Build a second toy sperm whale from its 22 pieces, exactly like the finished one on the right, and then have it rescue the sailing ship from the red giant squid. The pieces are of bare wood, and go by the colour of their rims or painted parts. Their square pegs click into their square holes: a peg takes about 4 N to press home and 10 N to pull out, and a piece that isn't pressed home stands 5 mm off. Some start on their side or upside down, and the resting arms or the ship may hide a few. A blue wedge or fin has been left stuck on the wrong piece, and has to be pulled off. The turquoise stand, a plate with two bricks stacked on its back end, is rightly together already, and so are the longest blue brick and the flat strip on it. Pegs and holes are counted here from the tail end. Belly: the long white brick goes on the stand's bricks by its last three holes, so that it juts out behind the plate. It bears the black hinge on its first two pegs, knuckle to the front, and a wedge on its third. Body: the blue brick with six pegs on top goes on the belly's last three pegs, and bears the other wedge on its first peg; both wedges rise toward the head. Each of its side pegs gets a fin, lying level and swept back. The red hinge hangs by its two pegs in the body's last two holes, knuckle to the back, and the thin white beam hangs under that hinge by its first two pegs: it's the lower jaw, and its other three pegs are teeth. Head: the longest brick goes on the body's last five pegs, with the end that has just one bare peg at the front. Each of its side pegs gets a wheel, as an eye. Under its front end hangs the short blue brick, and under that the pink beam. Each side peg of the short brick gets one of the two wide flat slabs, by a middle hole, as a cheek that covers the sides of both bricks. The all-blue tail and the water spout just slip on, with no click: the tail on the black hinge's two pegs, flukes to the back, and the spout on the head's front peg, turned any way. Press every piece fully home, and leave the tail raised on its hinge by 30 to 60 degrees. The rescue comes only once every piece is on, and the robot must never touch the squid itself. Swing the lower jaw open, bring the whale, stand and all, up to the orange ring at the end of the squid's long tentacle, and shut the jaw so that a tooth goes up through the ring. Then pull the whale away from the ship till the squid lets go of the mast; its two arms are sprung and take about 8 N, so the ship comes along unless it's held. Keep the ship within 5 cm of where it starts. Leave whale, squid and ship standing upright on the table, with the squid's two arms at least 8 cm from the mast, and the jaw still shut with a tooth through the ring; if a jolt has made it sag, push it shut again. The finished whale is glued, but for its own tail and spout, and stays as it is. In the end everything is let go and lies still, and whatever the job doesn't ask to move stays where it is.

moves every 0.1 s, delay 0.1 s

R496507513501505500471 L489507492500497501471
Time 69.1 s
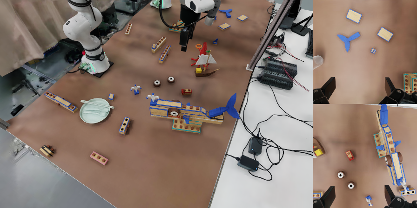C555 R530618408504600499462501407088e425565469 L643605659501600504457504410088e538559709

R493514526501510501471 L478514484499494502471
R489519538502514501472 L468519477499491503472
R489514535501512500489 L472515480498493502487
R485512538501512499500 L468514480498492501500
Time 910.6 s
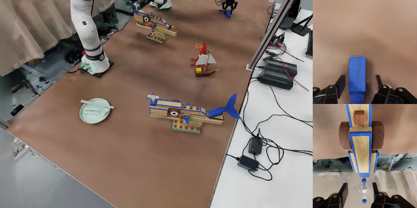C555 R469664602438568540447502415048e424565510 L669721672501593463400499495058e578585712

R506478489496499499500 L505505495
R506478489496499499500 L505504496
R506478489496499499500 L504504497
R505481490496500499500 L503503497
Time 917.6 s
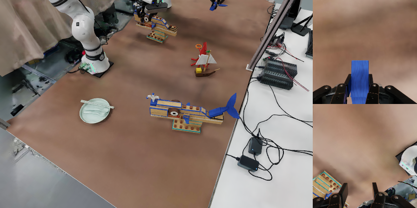C555 R477638496478594524410490459048e375556484 L613685627474592471429502570032e546562705

R479500494 L472497483503515499490
R484502499 L467497480503518499490
R486503500 L475497485503513498490
R487502499 L474497483503514498490
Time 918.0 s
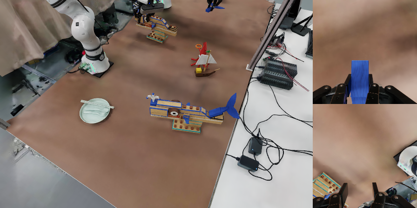C555 R476638495478595525409490459048e371557484 L605685621470592474439502579032e544562703

R488501500 L473496483503515498490
R491499500 L468496479503517498490
R494498500 L476496485503513498490
R497498501 L475496483503514498490
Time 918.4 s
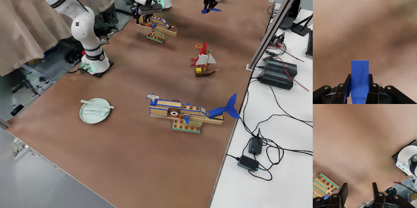C555 R473638495479595524409490460048e369557484 L595685614468592479451502587032e542562701

L474495482503515498490
L470495478503518498490
R502501501 L479494482503514499490
R502501501 L478493479503514499490
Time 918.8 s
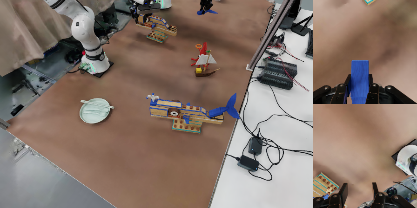C555 R472638495479595525409490460048e368558483 L585684609466593484464502593032e541562699

R502501500 L478492477503515499490
R502501500 L474492472502517499490
R502501499 L482494476502513499490
R503501499 L480495474502514499490
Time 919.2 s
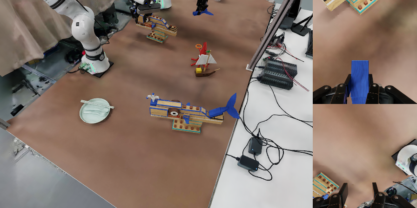C555 R472638495479595525409490460048e368558483 L575682603465593489476502597032e539562697

R503501499 L479495472502515499490
R503501500 L475494468502517499490
R503501500 L483496472502513500490
R503501500 L481495471502514500490
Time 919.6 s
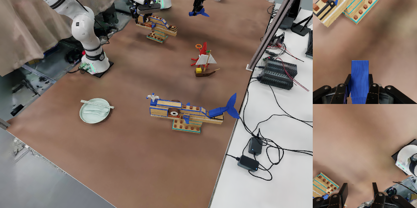C555 R472638495479595525409490460048e368558483 L567681598465593494489502599032e539563695

R503500500 L480494470502515500490
R503499500 L476492467502517500490
R503499500 L483494471502513499490
R503498500 L481493470502514499490
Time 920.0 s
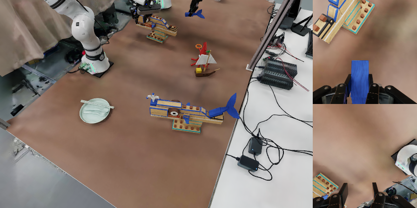C555 R472639495478594524409489460048e369557483 L558678592464593499503502600032e539564692

R502498500 L480493469503514499490
R501498500 L475491466503516499490
L483493470502513500490
L481494468502513500490
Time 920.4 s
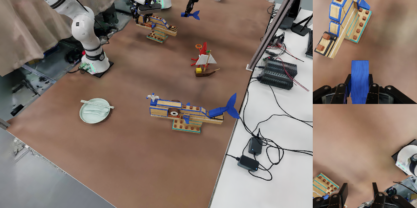C555 R473638495479595524409490460048e369557483 L549676585465594504517502599032e539566688

L481494468502514499490
L476492465502516499490
L483494469502513499490
L481493468502513499490
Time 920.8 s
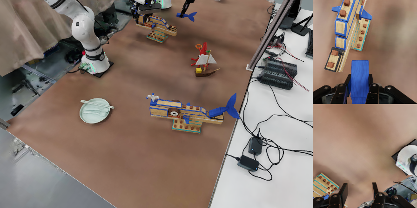C555 R473638495479595524409490460048e369557483 L540673579466594509530502595032e540568683

L483494468502513499490
L482494468502513499490
L484494468501512499490
L489502472501510499490
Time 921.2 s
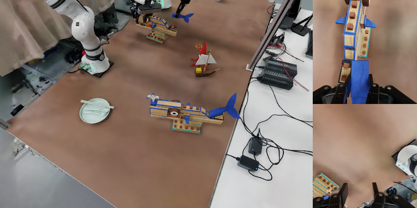C555 R473638495479595524409490460048e369557483 L532671573467593514542501591032e540572678

L495509477501508499490e513525474
L500513481502506499490e514524477
L502513483502504499490
L504511484502503499490
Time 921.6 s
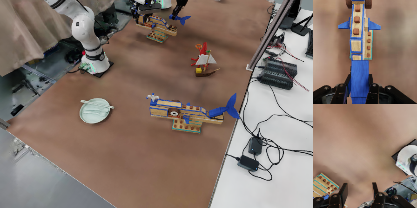C555 R473638495479595524409490460048e369557483 L528673570468593516549501587032e541575674

L505509485
L505508485501502498490
L504508485501502498490
L504507486501502498490
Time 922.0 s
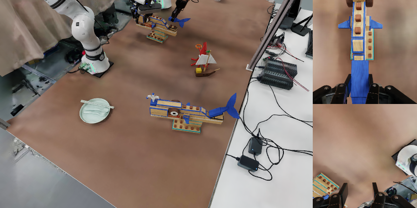C555 R473638495479595524409490460048e369557483 L527676568468593517550501586032e542577672

L505506486
L507504487
L509503488
L509502489
